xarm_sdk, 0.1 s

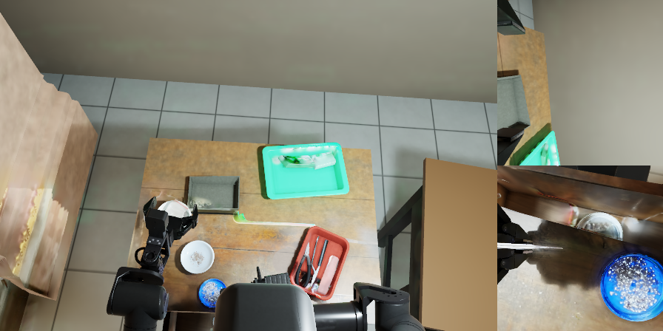R 235 -31 17, -1 1 -100, 98 21 0, 6. L 462 233 197, 95 -13 -29, -14 -99 0, 107. Camera 26 25 1342, 43 1 -90, 6 -100 1
right.set_servo_cartesian([235.0, -31.2, 17.3, -179.8, -0.4, 102.4])
right.set_gripper_position(46)
left.set_servo_cartesian([462.5, 233.1, 196.8, -179.6, -73.2, -8.5])
left.set_gripper_position(850)

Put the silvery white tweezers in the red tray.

right.set_servo_cartesian([235.0, -31.3, 17.3, -179.8, -0.4, 102.3])
right.set_gripper_position(0)
